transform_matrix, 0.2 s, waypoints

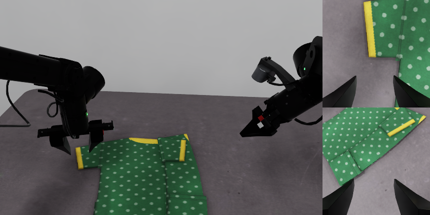R 327 -190 188, 26 61 -74, 85 -52 -13, 50. L 370 208 82, 30 10 -95, 29 -96 -1, 45. Camera -309 -53 564, 88 8 -46, 9 -100 0
right matrix: 0.462 0.847 0.262 0.327 0.598 -0.516 0.614 -0.190 0.655 -0.127 -0.745 0.188; gripper: 0.050
left matrix: 0.908 0.289 0.305 0.370 0.270 -0.957 0.101 0.208 0.321 -0.010 -0.947 0.082; gripper: 0.045

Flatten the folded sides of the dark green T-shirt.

right matrix: 0.693 0.651 0.310 0.374 0.497 -0.743 0.448 -0.155 0.522 -0.156 -0.839 0.158; gripper: 0.043
left matrix: 0.951 0.228 0.209 0.305 0.218 -0.974 0.069 0.176 0.220 -0.020 -0.975 0.071; gripper: 0.035
